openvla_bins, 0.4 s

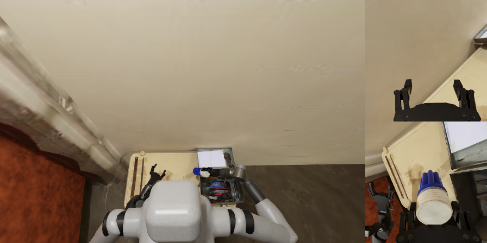R 155 330 1200, -59 20 78, 72 57 40, 61. L -154 322 1265, 44 -73 52, 75 62 24, 72. Camera 1447, -1 -50 -87

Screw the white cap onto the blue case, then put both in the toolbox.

169 143 119 137 121 72 72 128 128 128 128 128 128 254
